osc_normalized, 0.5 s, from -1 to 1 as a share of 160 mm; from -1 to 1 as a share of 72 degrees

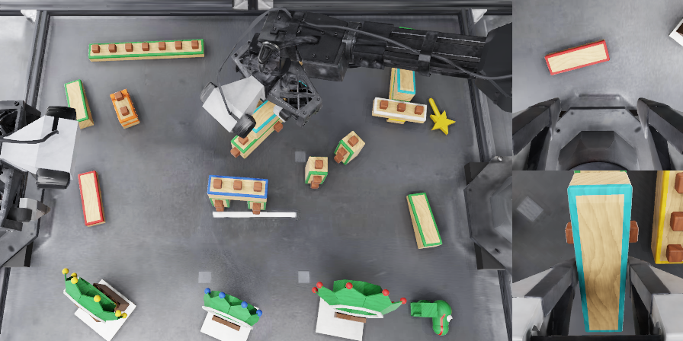R 171 -33 92, -2 -4 -100, 69 72 -4, 31. L -1 276 213, -1 -13 -99, -100 0 1, 56. Camera -156 -1 806, 29 0 -96, 0 -100 0

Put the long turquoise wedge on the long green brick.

[-0.014, 0.033, 0.013, -0.001, -0.001, 0.008, 1.00, 0.000, 0.000, 0.000, 0.000, 0.000, 0.000, -1.00]
